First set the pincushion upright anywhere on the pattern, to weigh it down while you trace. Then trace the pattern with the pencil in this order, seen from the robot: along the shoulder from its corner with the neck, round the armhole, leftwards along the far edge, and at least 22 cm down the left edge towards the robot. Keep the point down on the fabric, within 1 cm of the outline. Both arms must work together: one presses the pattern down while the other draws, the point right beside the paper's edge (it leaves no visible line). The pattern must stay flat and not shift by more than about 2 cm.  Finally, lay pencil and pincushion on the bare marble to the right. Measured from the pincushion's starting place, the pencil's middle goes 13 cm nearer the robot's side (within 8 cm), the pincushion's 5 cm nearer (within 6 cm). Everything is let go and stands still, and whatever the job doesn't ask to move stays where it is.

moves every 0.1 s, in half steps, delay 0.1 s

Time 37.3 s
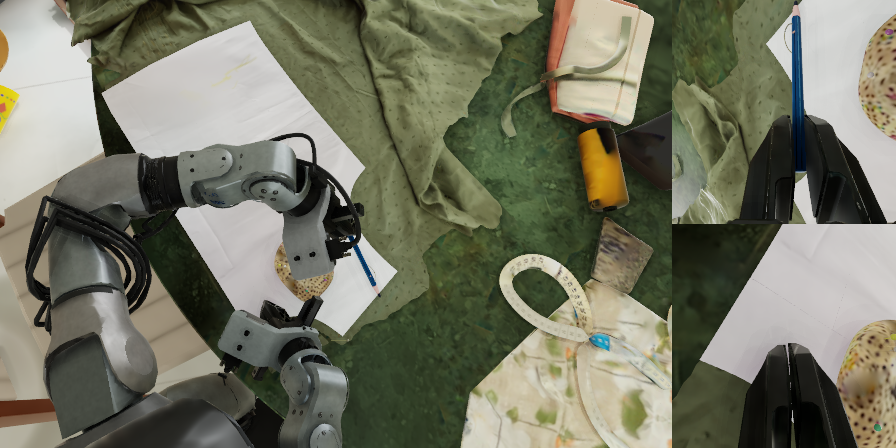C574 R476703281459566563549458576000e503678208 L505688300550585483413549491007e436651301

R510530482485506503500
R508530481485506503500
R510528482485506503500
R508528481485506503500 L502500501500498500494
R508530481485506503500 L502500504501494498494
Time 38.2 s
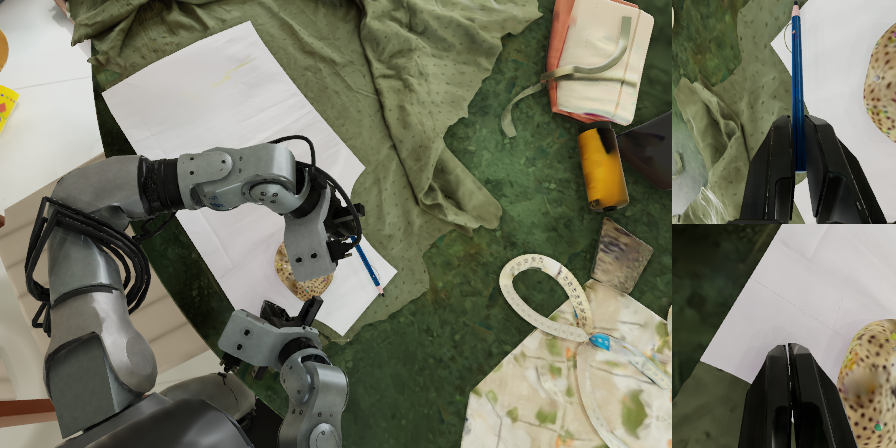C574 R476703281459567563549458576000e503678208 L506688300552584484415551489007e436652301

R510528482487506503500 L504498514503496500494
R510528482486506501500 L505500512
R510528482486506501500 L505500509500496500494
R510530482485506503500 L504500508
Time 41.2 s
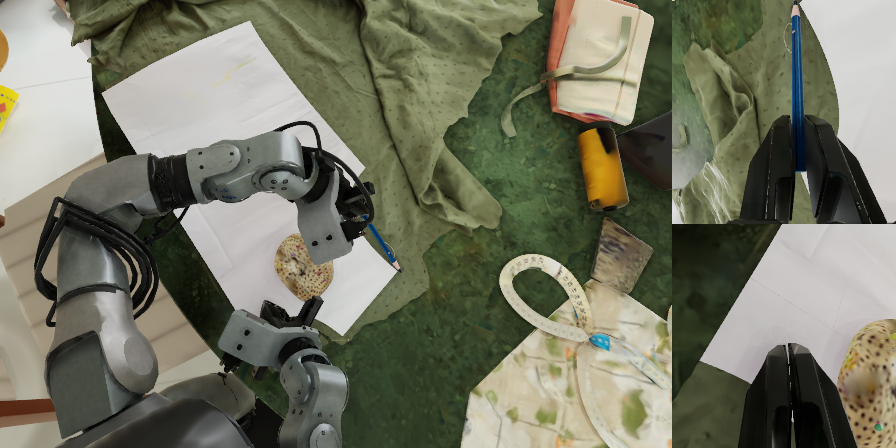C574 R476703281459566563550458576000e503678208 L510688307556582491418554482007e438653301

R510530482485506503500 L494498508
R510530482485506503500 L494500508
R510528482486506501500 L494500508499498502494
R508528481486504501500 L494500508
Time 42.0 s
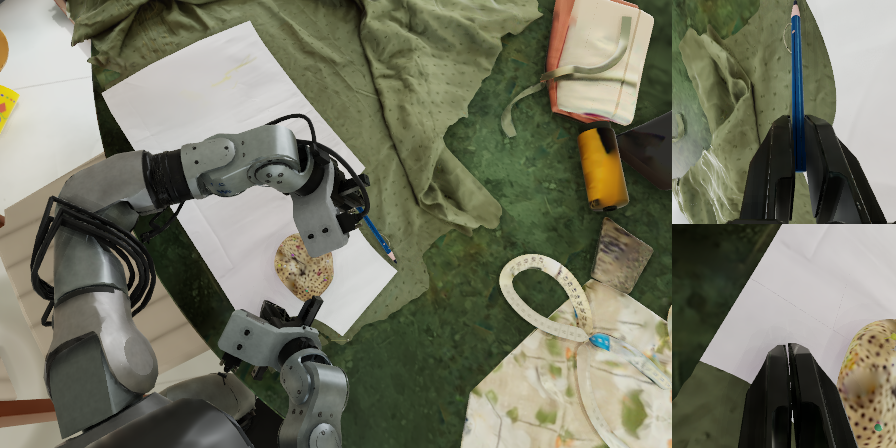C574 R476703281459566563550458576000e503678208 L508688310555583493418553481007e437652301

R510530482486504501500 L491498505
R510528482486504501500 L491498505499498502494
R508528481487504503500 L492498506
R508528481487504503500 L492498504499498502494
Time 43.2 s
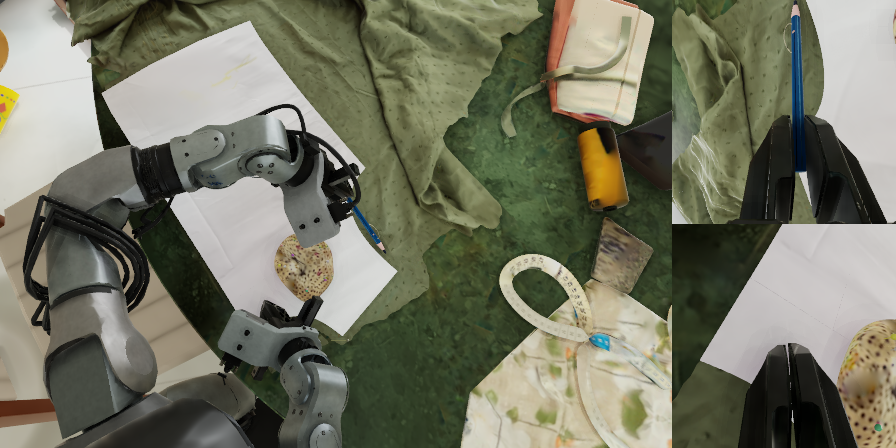C574 R476703281459566563549458576000e503678208 L504687313553585495417551479007e436650301

R510528482486506501500 L492498506499498502494
R510530482486506501500 L491498505
R510530482485506503500 L492498506
R510530482485504503500 L492500506499498502494
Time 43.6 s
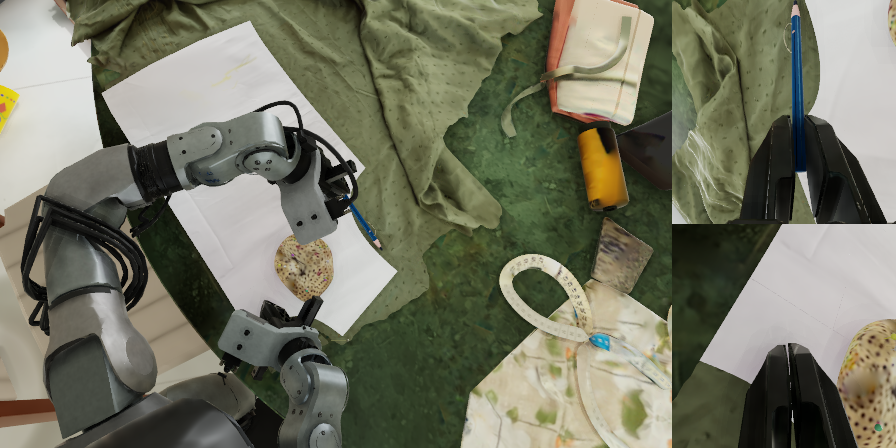C574 R476703281459566563550458576000e503678208 L503687314552585496416550478007e435650301

R508530481485504503500 L493500505
R508528481486504501500 L492498506
R510528482486506501500 L492498506499498502494
R510528482486506501500 L492498506
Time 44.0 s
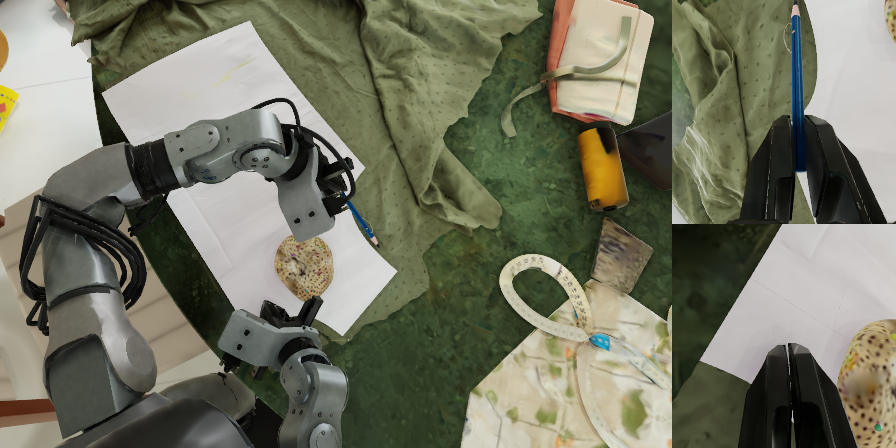C574 R476703281459566563550458576000e503678208 L502687315551586496416550478007e435649301

R510530482485506503500 L491500505499498502494
R510530482485506503500 L492498506
R510530482485504503500 L492498506499498502494
R508528481486504501500 L492498506
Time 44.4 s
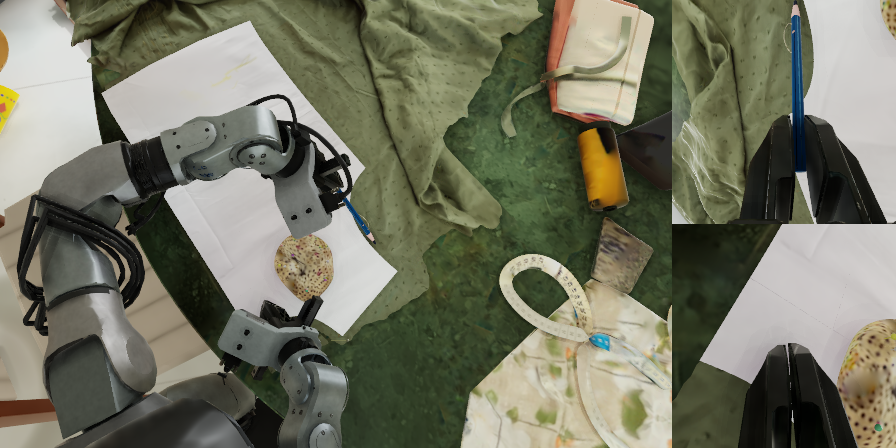C574 R476703281459567563550459576000e503678208 L501687316551586497416549477007e434649301

R508528481487504503500 L492498506499496502494
R510528482487506503500 L492498506
R510530482485506503500 L492498506
R511530480485506503500 L492498506499498502494
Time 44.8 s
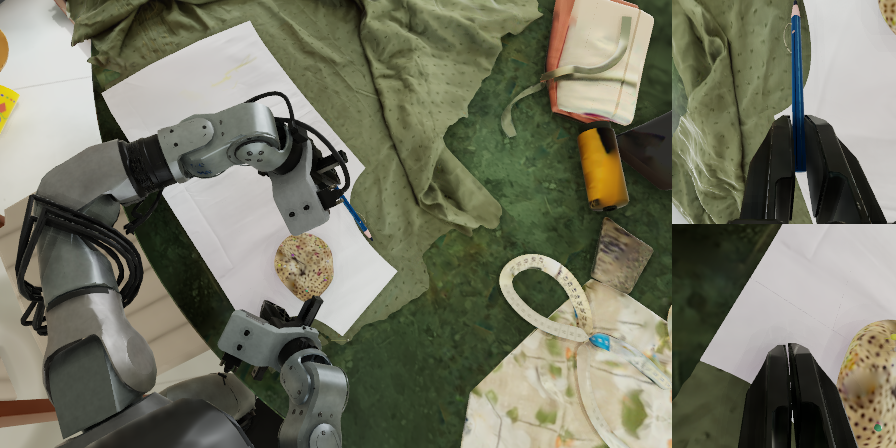C574 R476703281459566563549458576000e503678208 L500687317550586498416548476007e434648301

R510530482485506503500 L492498506
R510528482486506501500 L492498506
R511530480486506501500 L494498508500498500494
R508530481485504503500 L494498508
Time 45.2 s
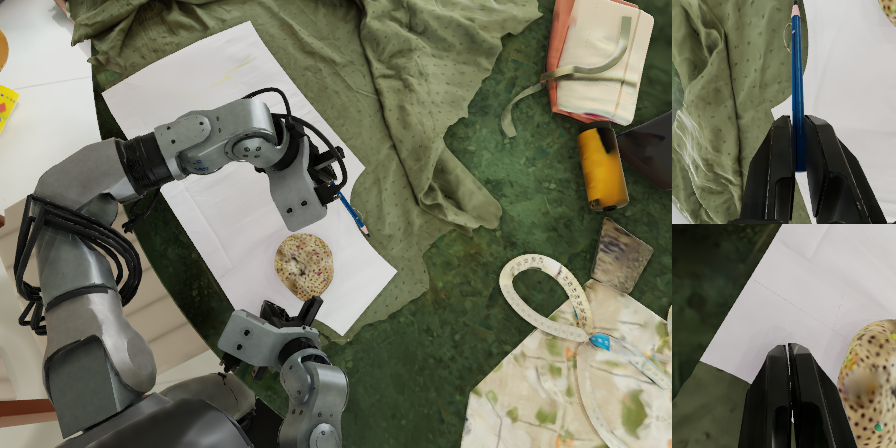C574 R476703281459566563549458576000e503678208 L499687318550587498416548476007e434648301

R511532480485506503500 L494498508500496500494
R511532480485506503500 L494498508
R510528482486504501500 L492500506499496502494
R510530482486506501500 L494498508
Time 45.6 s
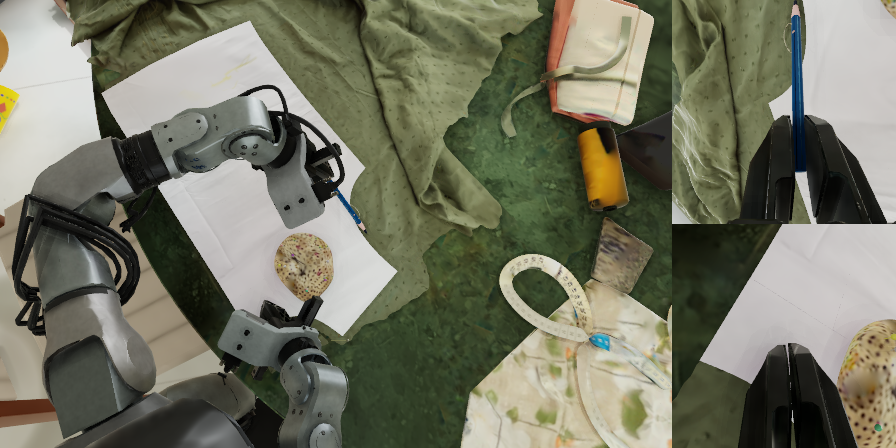C574 R476703281459566563549458576000e503678208 L498687319549587499416547475007e433647301

R510528482486506501500 L492498509
R508528481485504503500 L494498508
R510530482485506503500 L494498508500498500494
R510530482485506503500 L494498508
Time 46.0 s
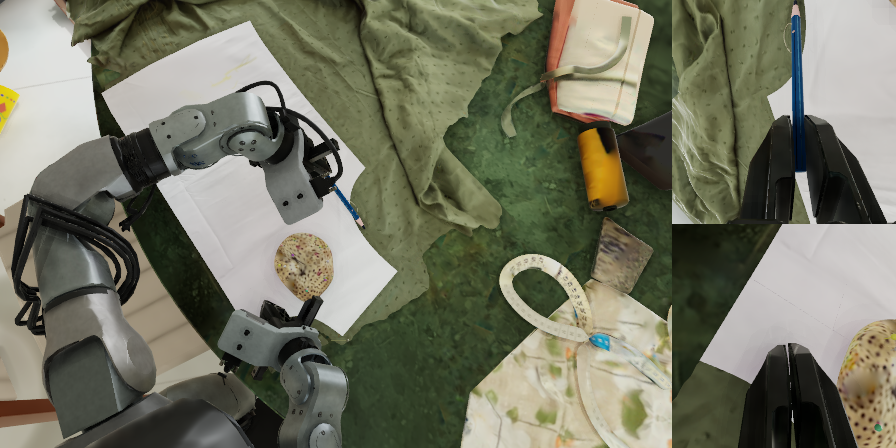C574 R476703281459566563549458576000e503678208 L497686321549587500416547474007e433647301

R510528482486506501500 L494498508502498501494
R508528481486504501500 L494498508
R510530482485504503500 L491498508500496503494
R510530482485506503500 L492498509
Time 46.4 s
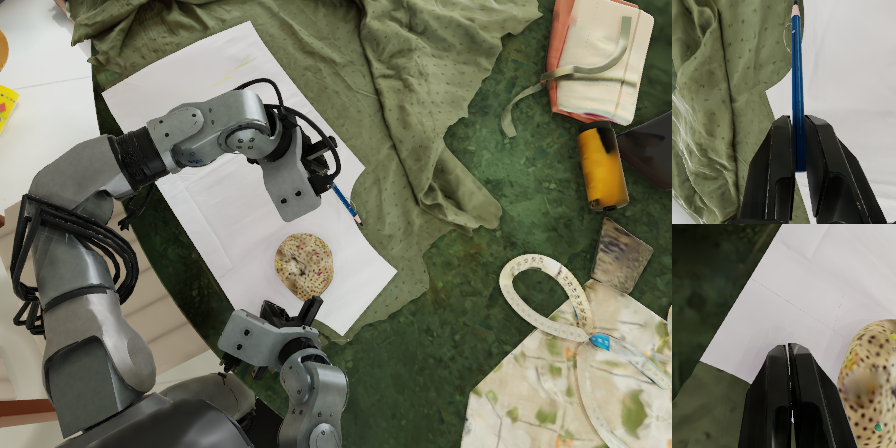C574 R476703281459566563549458576000e503678208 L497686322548588501416547474007e433646301

R510530482485506503500 L494498508
R510528482486506501500 L494498508
R508528481487504503500 L494498508
R508528481487504503500 L494498508500498500494
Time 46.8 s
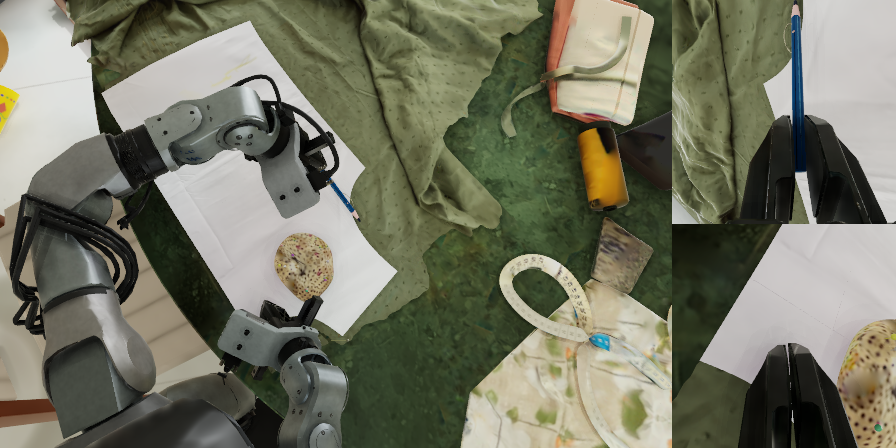C574 R476703281459567563549458576000e503678208 L496686323548588502416546473007e433646301

R508530481485506503500 L492498509500496500494
R511530480485506503500 L492498509
R511532480485506503500 L492500509500496500494
R510530482485506503500 L496500507
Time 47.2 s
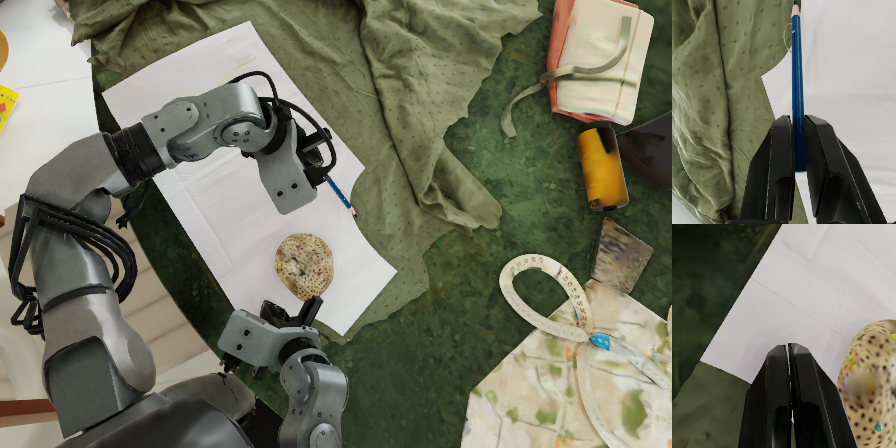C574 R476703281459566563549458576000e503678208 L495686324547588503416546472007e433646301

R511530480485506503500 L496498507
R511530480485506503500 L495498509501496498494
R510528482486506501500 L494500511
R511530480486506501500 L494498511
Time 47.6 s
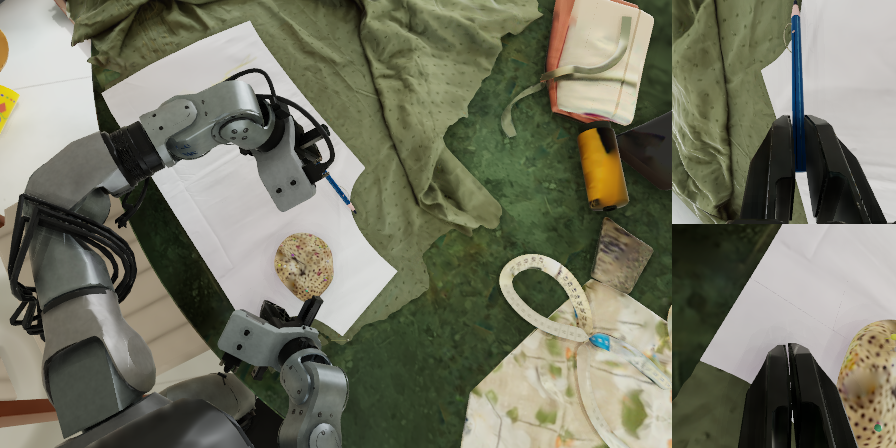C574 R476703281459566563549458576000e503678208 L494686325547588505416547471007e432646301

R511530480485506503500 L494498511500496500494
R511532480485506503500 L495498509
R511532480485506503500 L497498510501496498494
R511530480485506503500 L495498512
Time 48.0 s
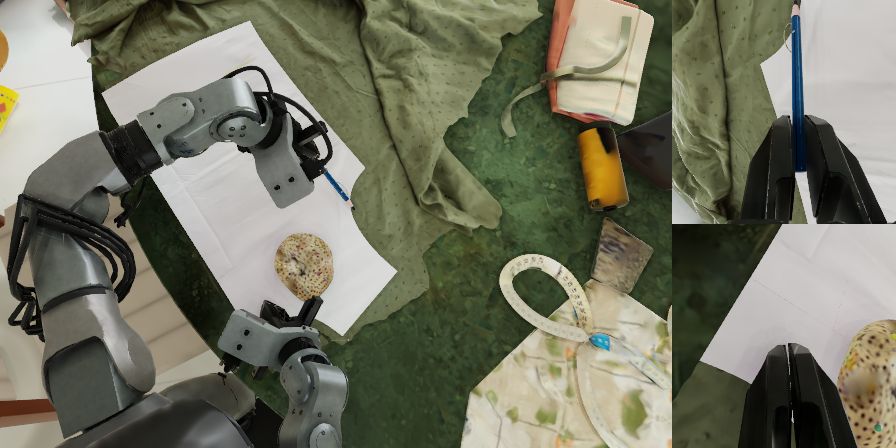C574 R476703281459566563549458576000e503678208 L494686327547588505417547470007e432645301

R510530482485506503500 L497498513501496498494
R510530482485506503500 L497498513503496500494
R510530482486506501500 L498498512
R510528482486504501500 L498500509501496498494
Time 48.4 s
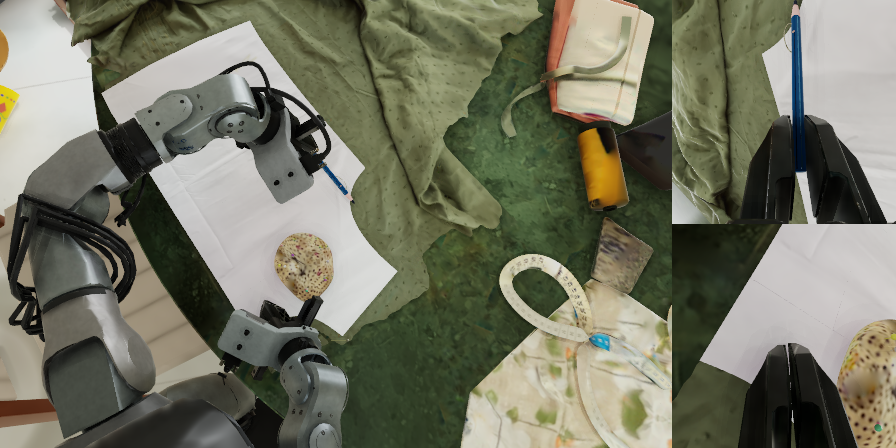C574 R476703281459566563549458576000e503678208 L493686328547588507417547469007e432645301

R508528481485504503500 L498500509
R510530482485506503500 L498500509500496497494
R510528482487506503500 L498498512503496497494
R510528482486506501500 L501500511503496497494
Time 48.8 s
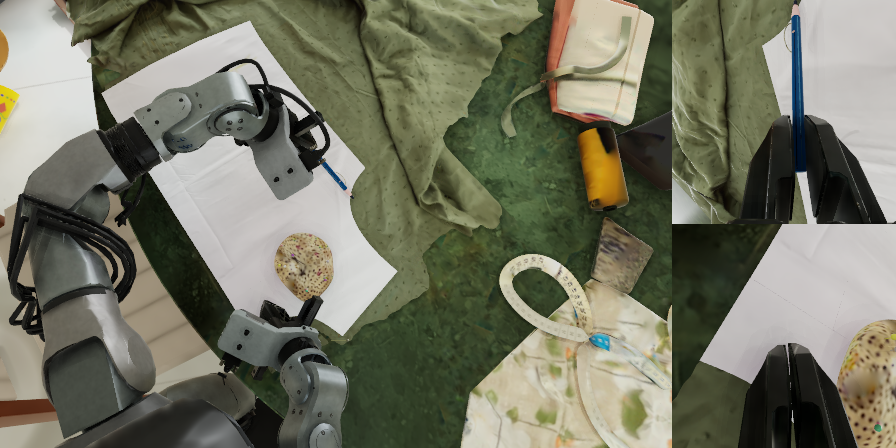C574 R476703281459567563549458576000e503678208 L493686330548587509418548468007e432646301

R508528481487504503500 L501500511503496497494e501510498
R511532480485506503500 L500500510
R510530482485506503500 L500498510500496497494
R511530480485506503500 L500498510501496498494
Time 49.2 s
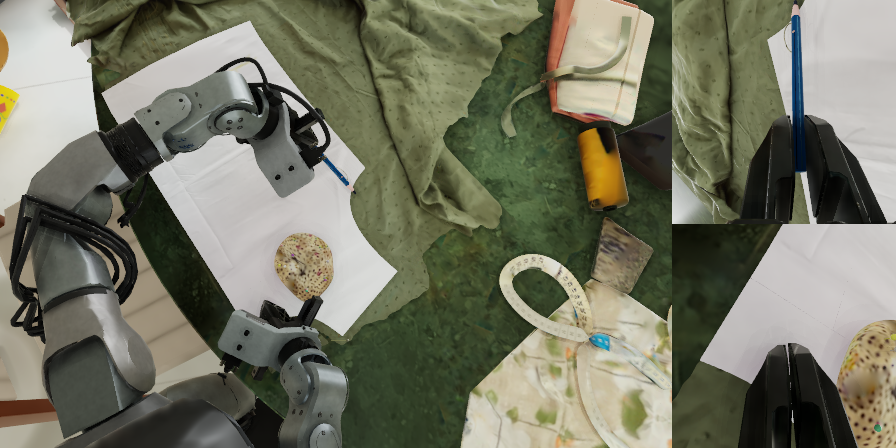C574 R476703281459566563549458576000e503678208 L493686331549587511419549467007e433647301

R510530482485506503500 L502500510501496498494
R510530482485506503500 L502500510503496497494
R511530480485506503500 L502500510501496496494
R508528481486504501500 L502500510501496496494
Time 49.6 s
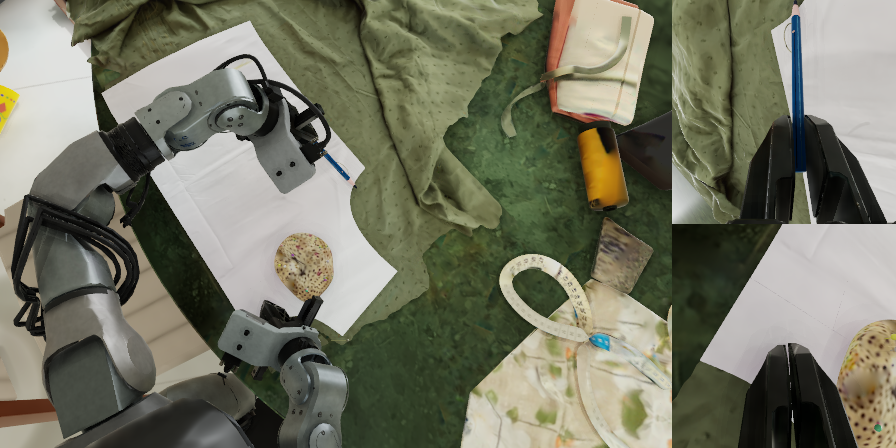C574 R476703281459566563549458576000e503678208 L493686333549586512420550466007e433647301

R510528482486506501500 L504500511501494496494
R510530482485506503500 L505500509501496496494
R510530482485506503500 L505500509501496496494
R510530482485506503500 L505502509501496496494
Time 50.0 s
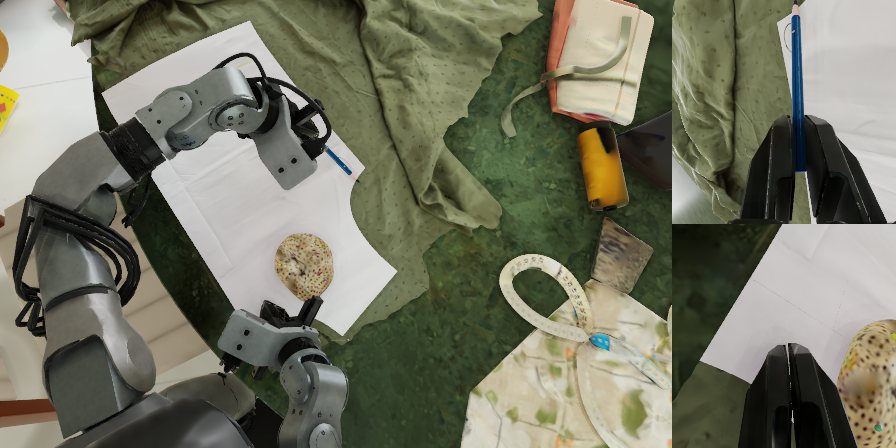C574 R476703281459566563549458576000e503678208 L494686335550585515422552464007e433648301

R508528481486504501500 L505502509501496496494
R508528481486504501500 L505502509501496496494
R508528481485504503500 L505502509501496496494
R511530480485506503500 L505502509502496494494
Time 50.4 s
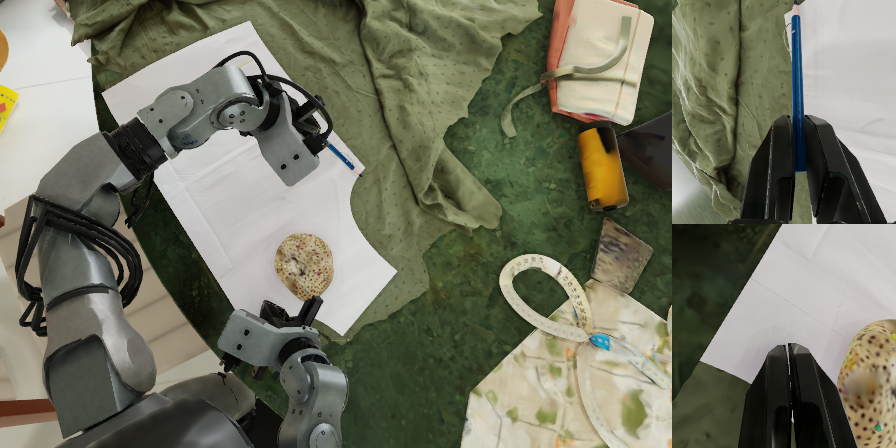C574 R476703281459566563549458576000e503678208 L494686336551584516424553463007e434648301

R510530482485506503500 L506500508501496496494
R510530482486506501500 L505500507501496496494
R511530480486506501500 L504502508501496496494
R508528481485504503500 L504502508501496496494
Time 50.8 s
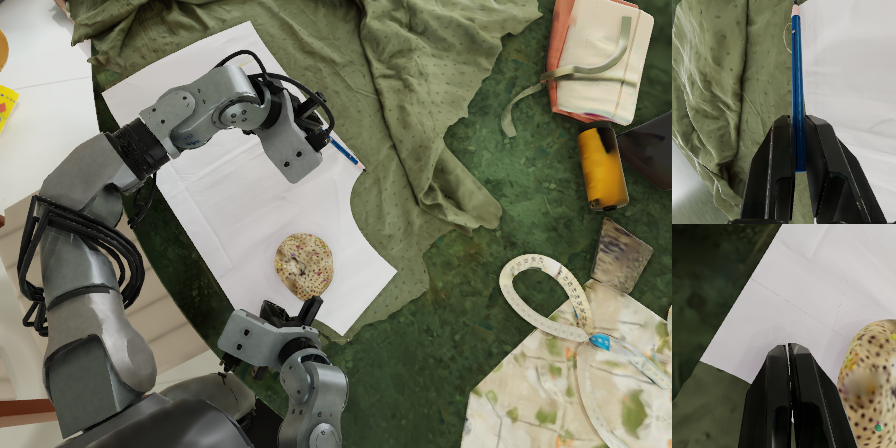C574 R476703281459567563549458576000e503678208 L495686337553583518426555462007e434649301

R510530482485504503500 L505502507
R511532480485506503500 L503502505
R510528482486506501500
R510528482486506501500
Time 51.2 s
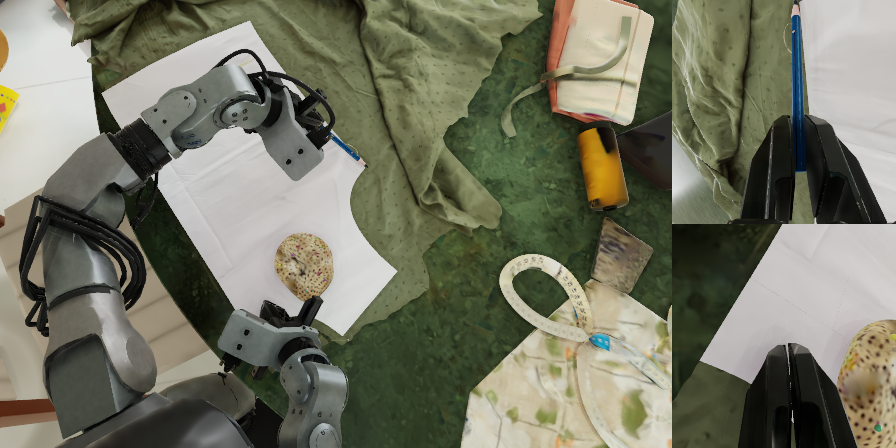C574 R476703281459567563549458576000e503678208 L495686339553583520427556461007e435649301

R510530482485506503500
R511530480485506503500
R510530482485506503500
R508528481487504503500
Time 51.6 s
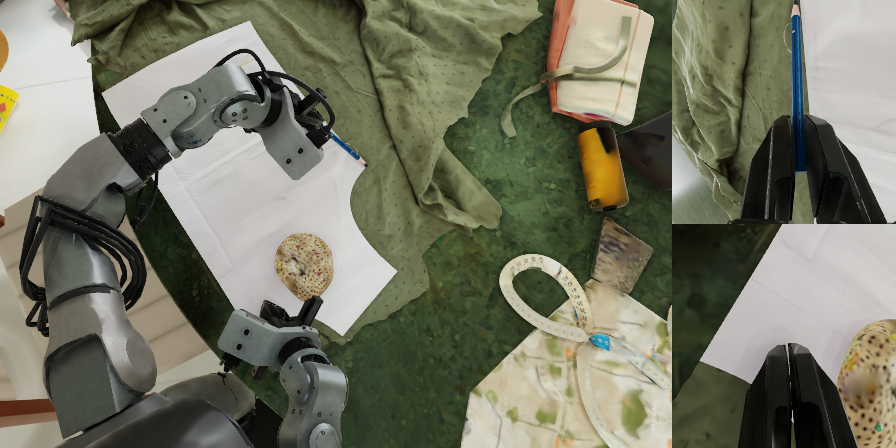C574 R476703281459567563550459576000e503678208 L496687339553582520427556461007e435649301

R511530480486504501500
R510528482487504503500
R511530480485506503500
R510530482485506503500
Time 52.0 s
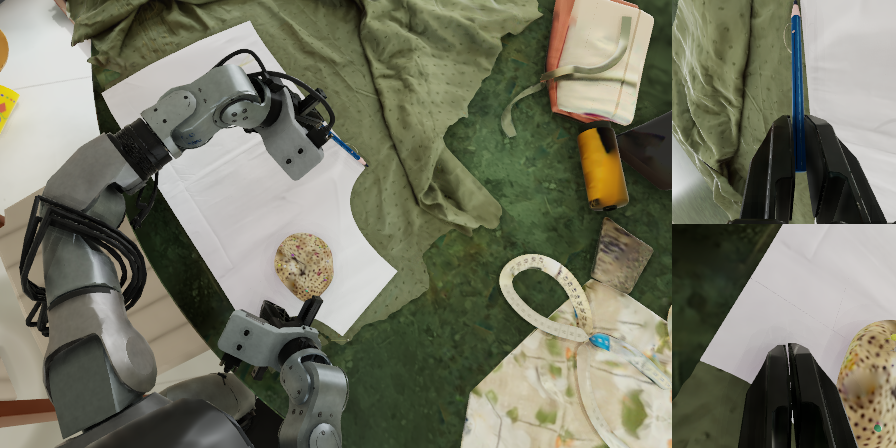C574 R476703281459566563549458576000e503678208 L496687339553582519427556461007e435649301

R510530482485506503500 L496500502502496501494
R510530482485506503500 L491502505
R510528482486506501500 L481500513503492503494
R510528482486506501500 L472498524502490504494
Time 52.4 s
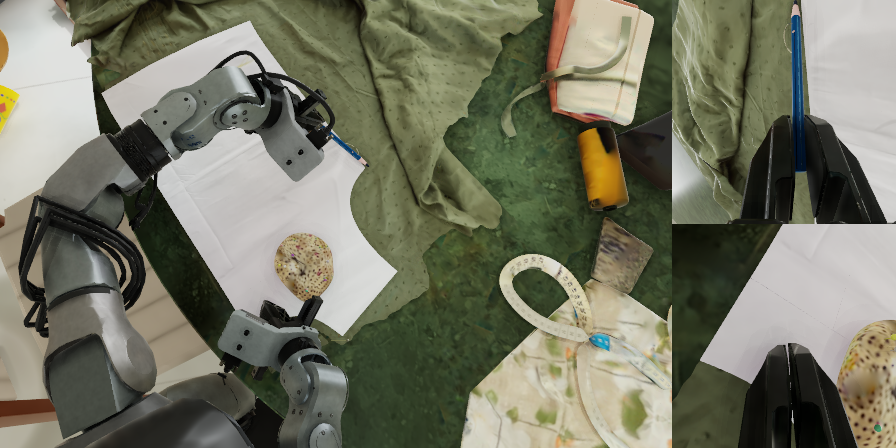C574 R476703281459566563549458576000e503678208 L495687339554582521428557461007e434649301

R510528482485506503500 L466500529502488504494
R511530480485506503500 L466500529502488504494
R510530482485506503500 L464498528502488504494
R510530482485506503500 L466498529502488504494
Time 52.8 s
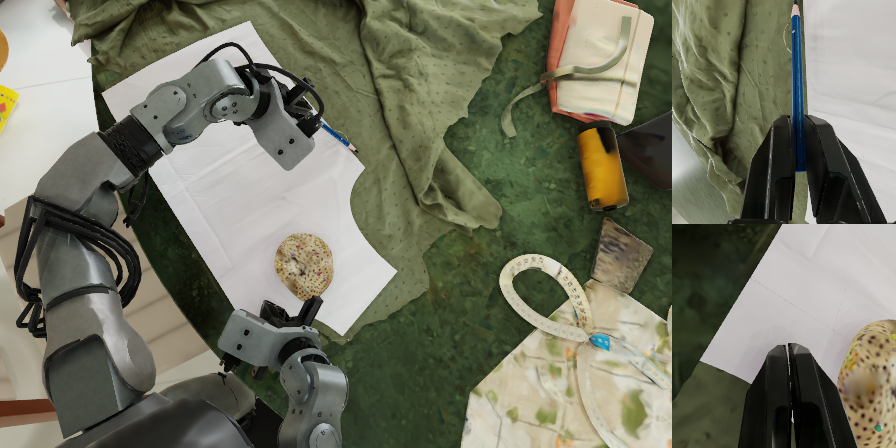C574 R476703281459567563549458576000e503678208 L490686344551582526430557458007e433648301

R511530480485506503500 L466500529502488504494
R508528481487504503500 L467500527505488504494
R508528481487504503500 L464498528505488504494
R510530482486506501500 L464498528505486504494
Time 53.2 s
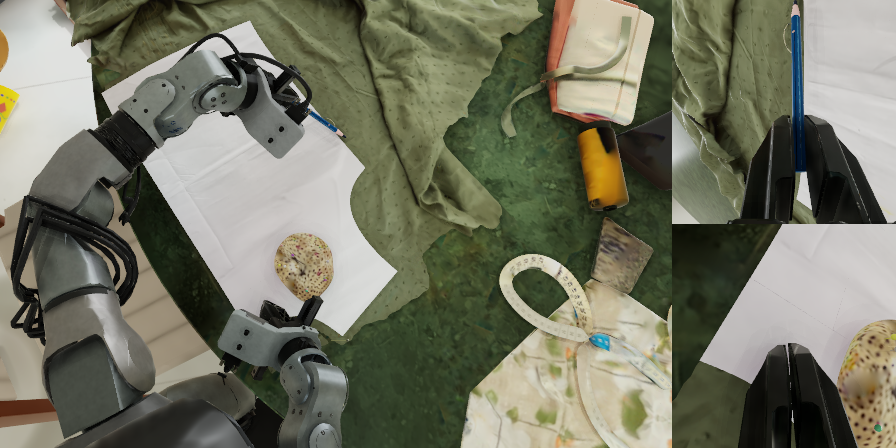C574 R476703281459566563549458576000e503678208 L485686349548582531432557454007e432647300

R511530480485506503500 L464498528505486504494
R511530480485506503500 L464498528505486504494
R510530482485506503500 L464498528505486504494
R511530480485506503500 L466500529503486503494
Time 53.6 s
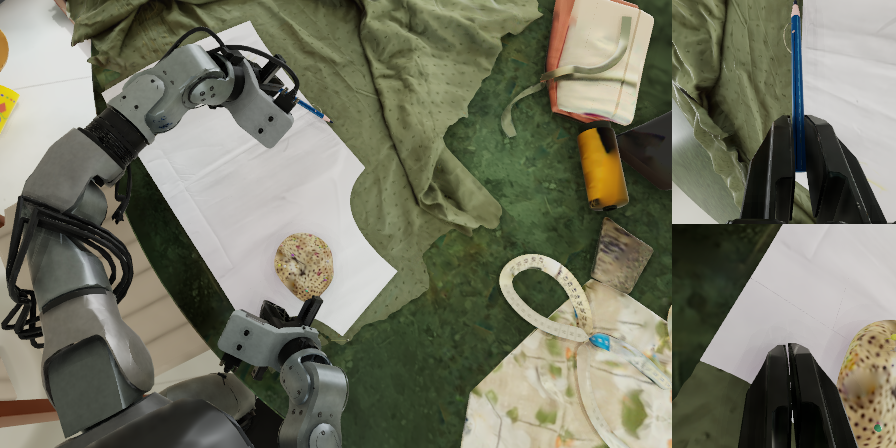C574 R476703281459566563549458576000e503678208 L481686352546581536434558452007e431646300

R511530480485506503500 L464498528505486504494
R510528482485506503500 L464498528505486504494
R511530480485506503500 L467498527506488502494
R511530480485506503500 L466498529506486502494
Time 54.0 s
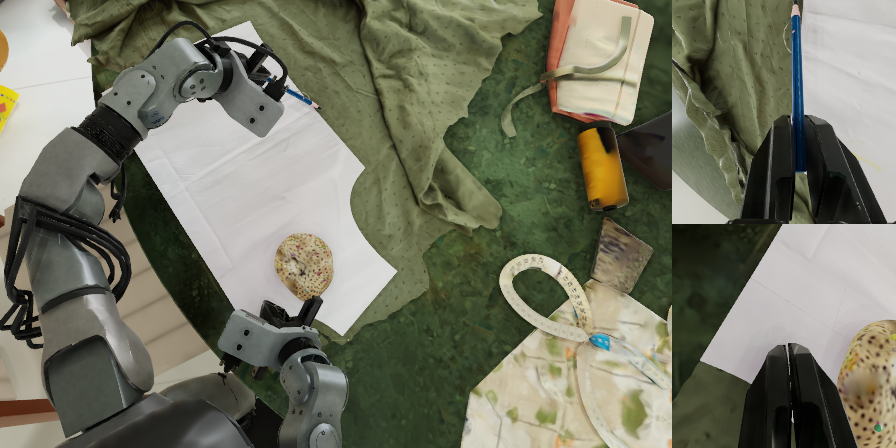C574 R476703281459566563549458576000e503678208 L477686357543581541438559448007e431646300

R510530482486506501500 L467498527507486504494
R511530480485506503500 L467498524507486504494
R511530480485506503500 L468498523507488504494
R510530482485506503500 L472498521506490502494
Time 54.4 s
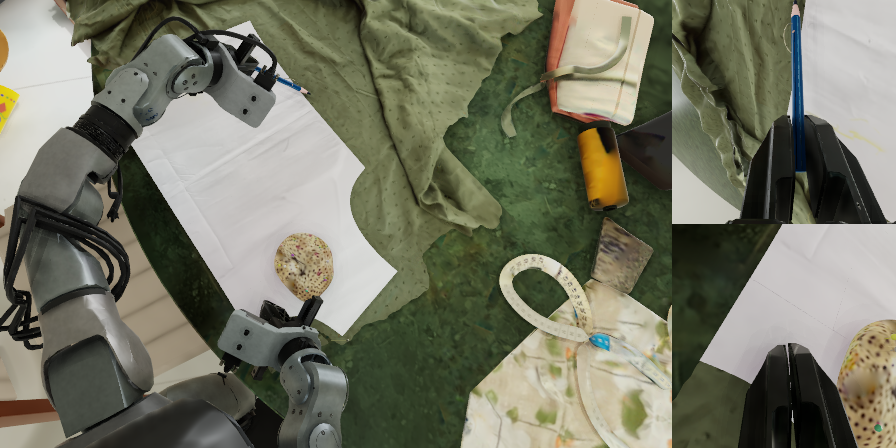C574 R476703281459566563549458576000e503678208 L473686361540579547442561446007e431646300

R511532480485506503500 L480500515503494503494
R511530480485506503500 L488500508
R510528482486504501500 L493500502
R510530482486506501500 L494502501
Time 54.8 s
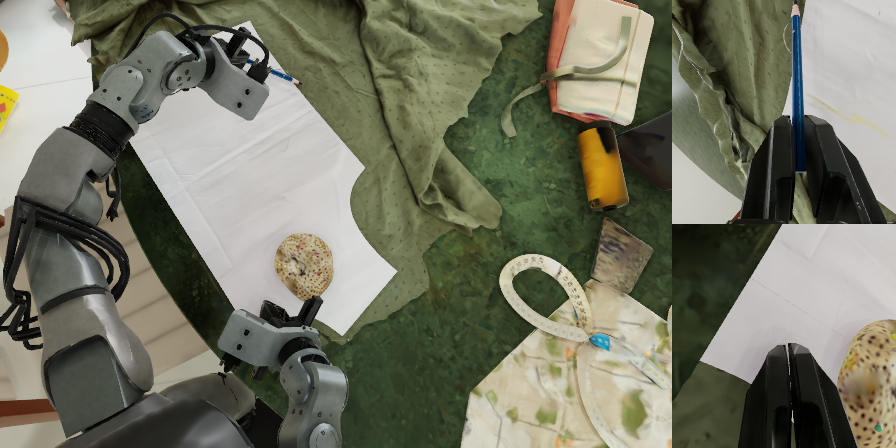C574 R476703281459566563549458576000e503678208 L471685363538578549443562446007e430646300

R511530480486506501500 L494502501
R510528482485506503500 L494500501
R510530482485506503500
R511532480485506503500
R510530482486504501500
R508528481487504503500
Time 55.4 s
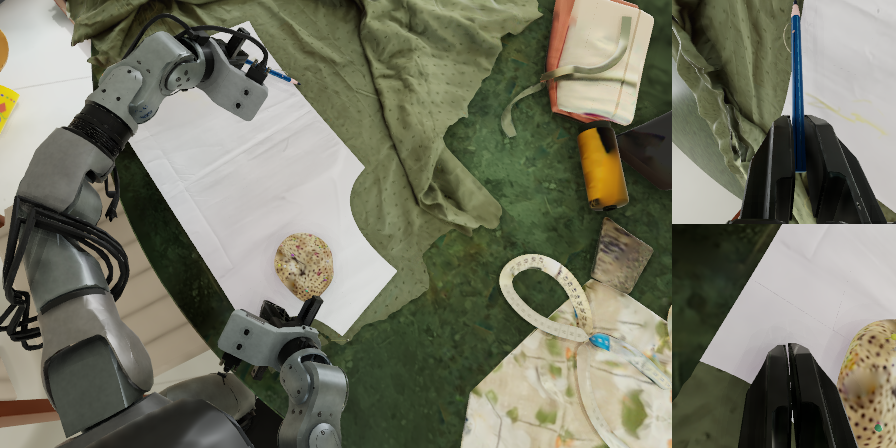C574 R476703281459567563550459576000e503678208 L470686363538579549442561446007e430646300

R510528482487504503500
R510528482486506504500
R510530482485506503500
R510528482486506501500
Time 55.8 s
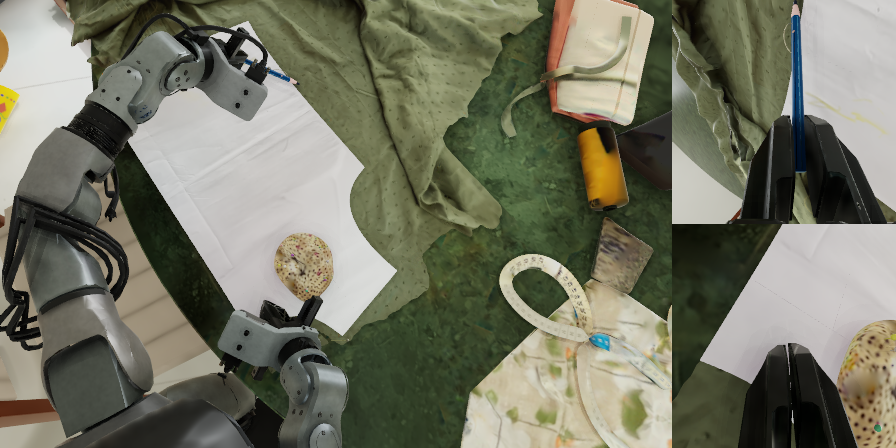C574 R476703281459566563549458576000e503678208 L470686363537579549442561446007e430645300

R510528482486506501500 L500494500
R510528482485506503500 L502490501
R511530480485506503500 L518488478496510499494
R511530480485506503500 L534488456490520497494
R510530482485506503500 L550492446487524497494
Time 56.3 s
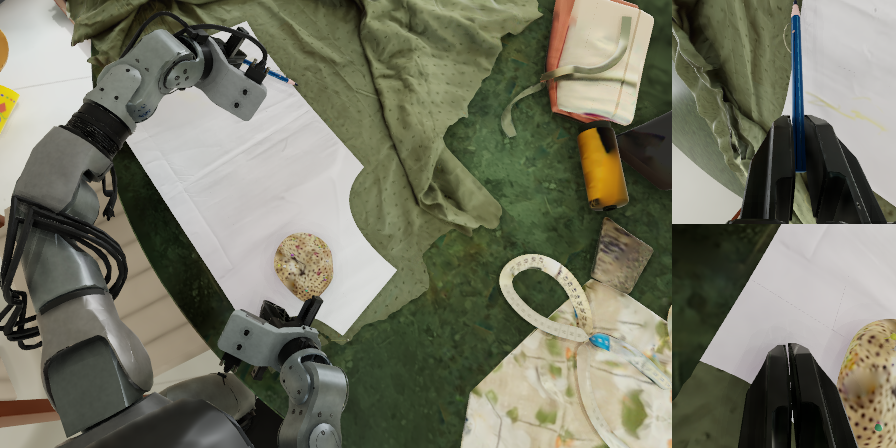C574 R476703281459566563549458576000e503678208 L470685360537581546439558447007e430645300

R511530480485506503500 L560496449487524494494
R511530480485506503500 L553498461492520494494
R510528482486506501500 L539510465493516496494
R511530480485506503500 L528512476494510498494
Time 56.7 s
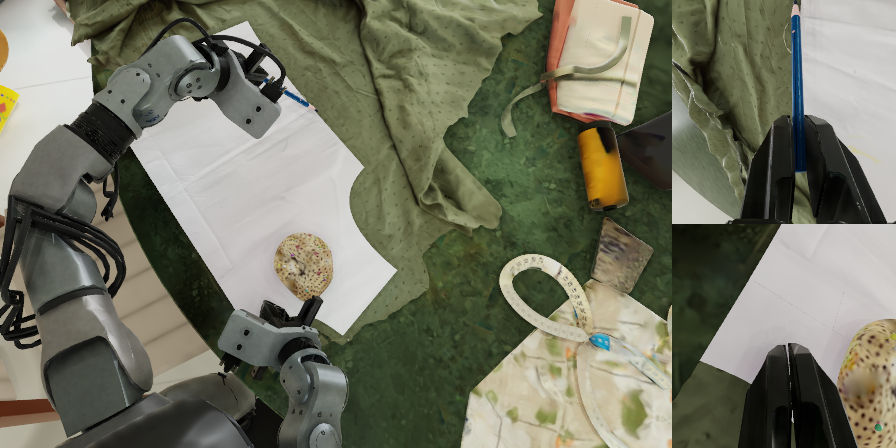C574 R476703281459566563549458576000e503678208 L479684352544583536433556451007e430644300

R511530480485506503500 L520514485495506496494
R511530480485506503500 L511510493
R511532480485506503500 L505508497
R511532480485506503500 L500504503501500498494
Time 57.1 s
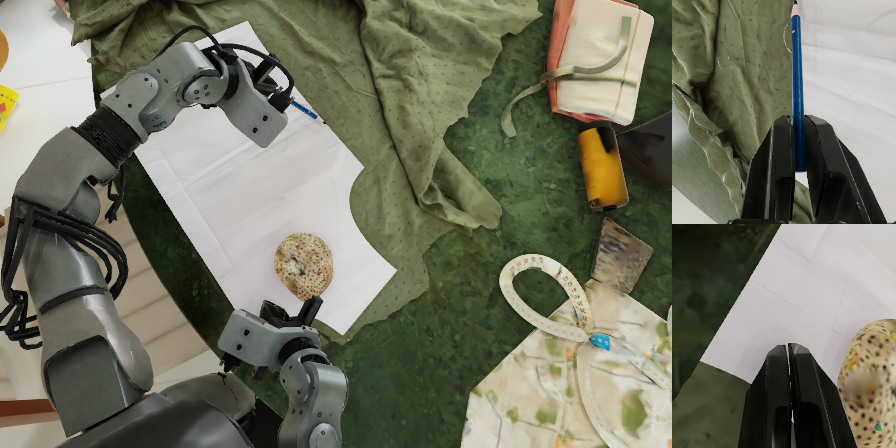C574 R476703281459566563549458576000e503678208 L480685351545583534433556451007e430645300

R511530480485506503500 L495504506501498498494
R510530482486506501500 L487502513501494498494
R510530482486506501500 L482502519503492500494
R511530480485506503500 L475500524504488501494
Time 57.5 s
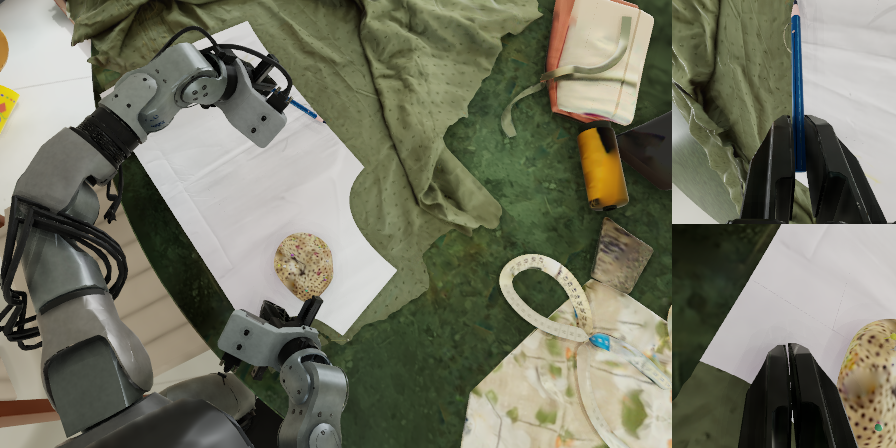C574 R476703281459566563549458576000e503678208 L479685352545582535434557451007e430645300

R511530480485506503500 L472500524504488501494
R511530480485506503500 L471500525504488501494
R511530480485506503500 L471500525506488499494
R511530480485506503500 L471502525507488501494
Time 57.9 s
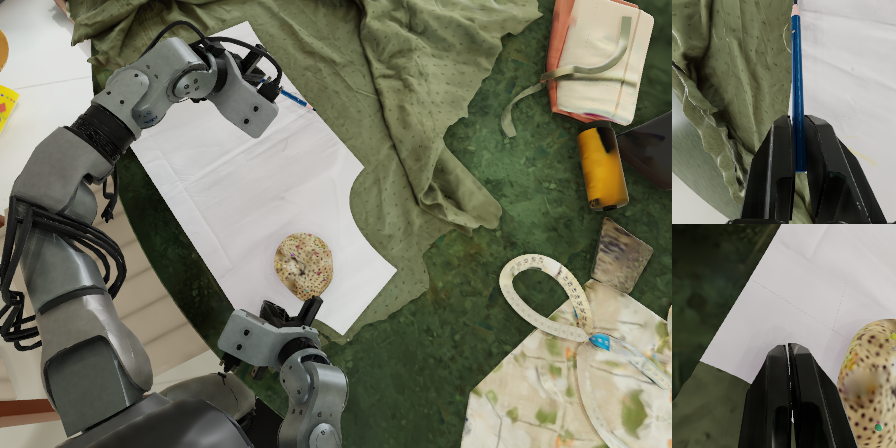C574 R476703281459566563549458576000e503678208 L475685356542581540437558448007e429645300

R511530480485506503500 L472502524507488501494
R511530480485506503500 L471500525507486501494
R511532480485506503500 L471500525507486501494
R511532480485506503500 L475502521507488501494
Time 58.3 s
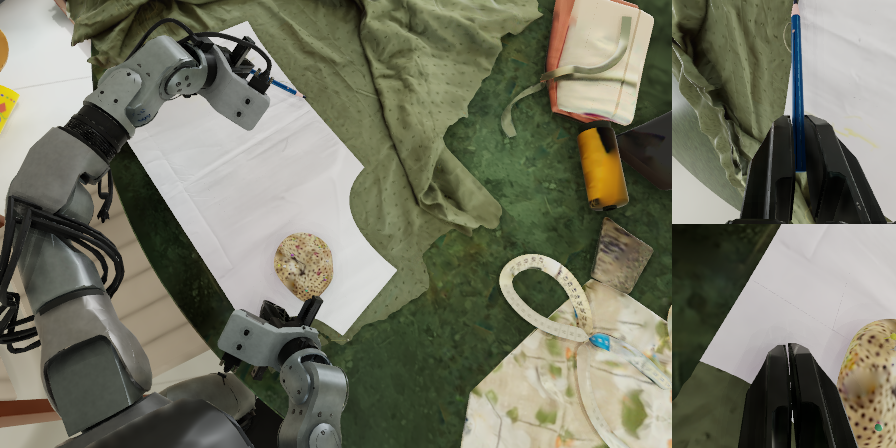C574 R476703281459566563549458576000e503678208 L471685359540580546440560447007e429644299

R511530480486506501500 L480502517506490499494
R510530482486506501500 L485502511503494500495
R511530480485506503500 L491500508
R511532480485506503500 L495502503
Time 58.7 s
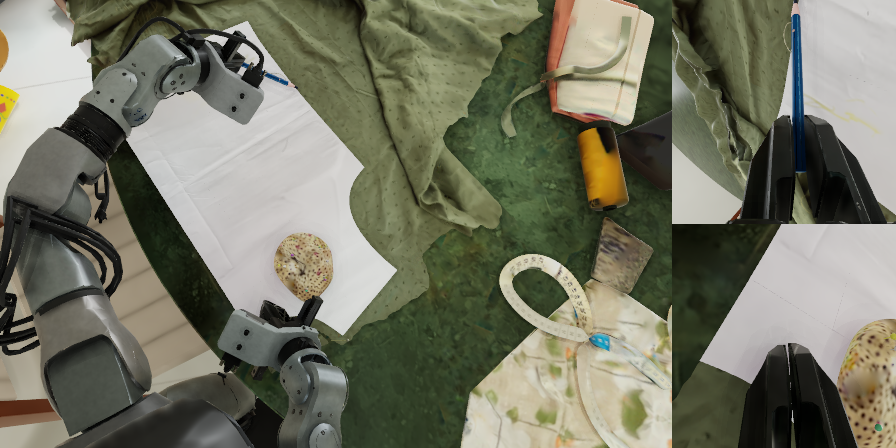C574 R476703281459566563549458576000e503678208 L469685362538579549443561446007e428644299

R510530482485506503500
R511530480485506503500
R511530480485506503500
R510528482486504501500
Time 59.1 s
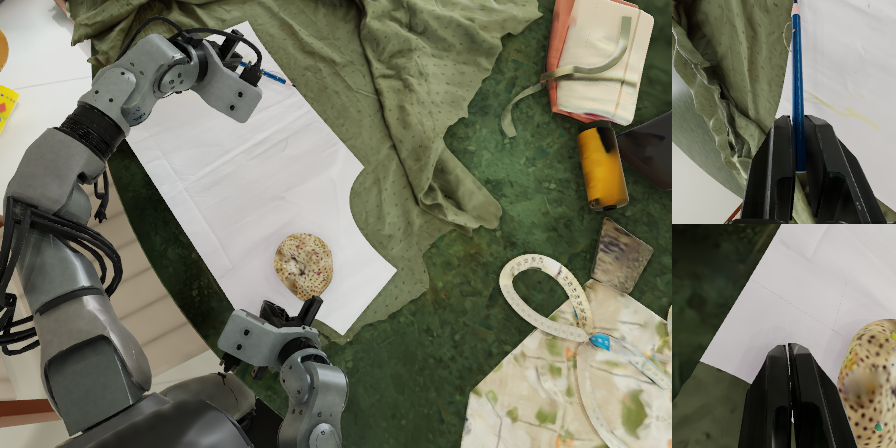C574 R476703281459566563549458576000e503678208 L468686362537579549443561446007e429645299

R511530480486506501500
R510530482485506503500 L498502506503498500494
R510530482485506503500 L494502513503494500494
R511532480485506503500 L488502518506492499494
R510528482487504503500 L479504519506490499494
R510528482487504503500 L476504519507490501494
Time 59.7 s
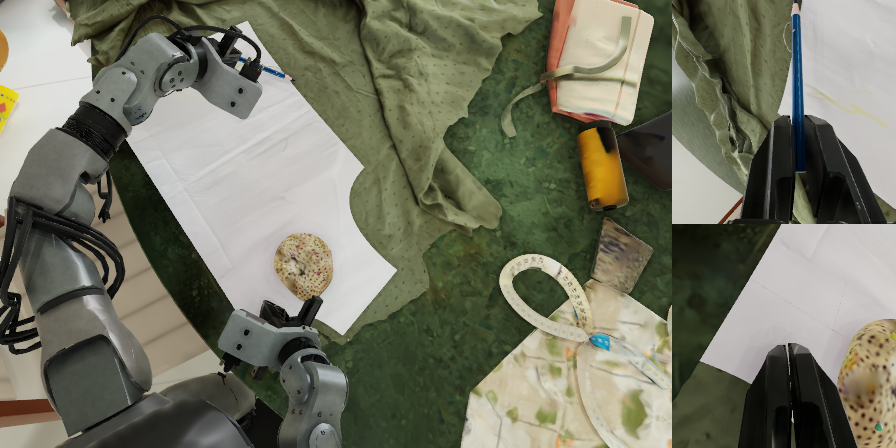C574 R476703281459566563549458576000e503678208 L467686364537577553445563446007e429645299

R510528482486506501500 L475502521507488501494
R510528482485506503500 L474504522507488501494
R511530480485506503500 L475504521507488501494
R510530482485506503500 L475504521508488499494
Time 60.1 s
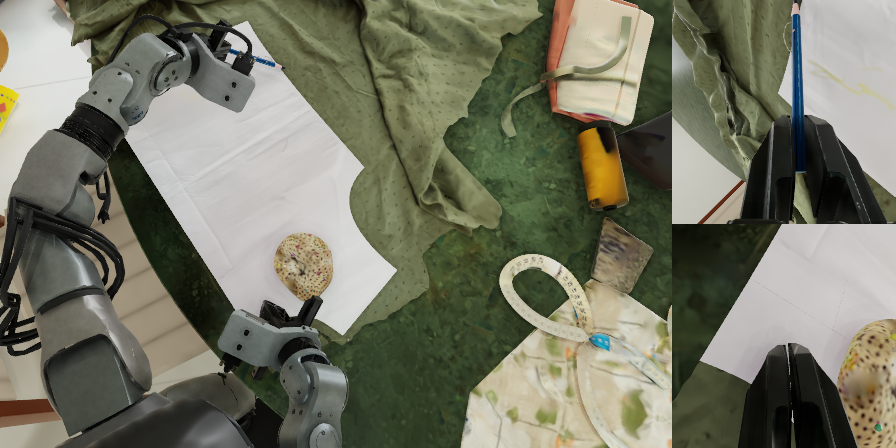C574 R476703281459566563549458576000e503678208 L464686367533575558449566445007e429646299

R510528482486506501500 L474502522510488500494
R511530480485506503500 L478502518507488501494
R510530482485506503500 L486502514504492501494
R510530482485506503500 L491502508
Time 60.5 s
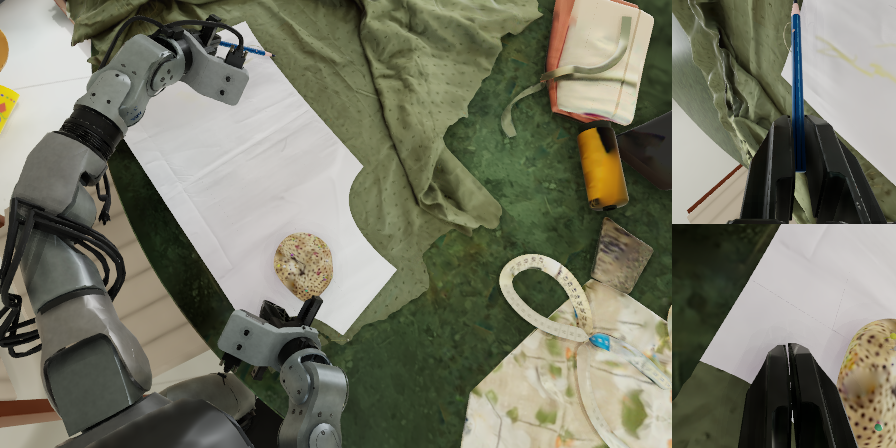C574 R476703281459566563549458576000e503678208 L460686371530572563453568444007e429647299

R511530480485506503500 L493502505
R510528482487506503500
R510528482486506501500
R510530482485506503500
